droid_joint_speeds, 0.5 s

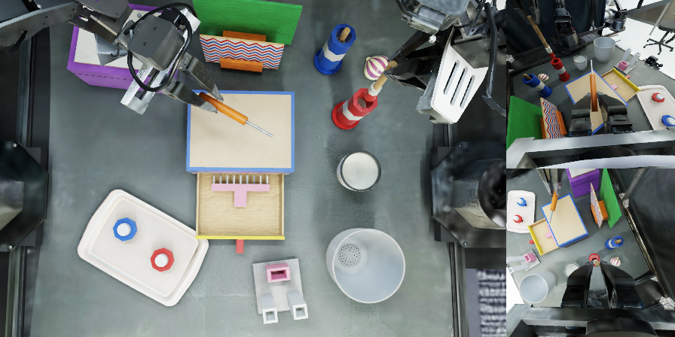R joints -34 -27 26 5 63 -10, 167 -200 262, 19 41 -89, 91 -41 0, 10. L joints 42 7 24 -69 61 110, 139 42 182, -46 -74 -50, -85 53 0, 12. Camera -5 -1 700, 8 -3 -100, 0 -100 3

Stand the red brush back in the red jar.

[-0.05, -0.16, 0.25, 0.08, -0.22, -0.10, 1.00, 0.00, 0.00, 0.00, 0.00, 0.00, 0.00, 1.00]
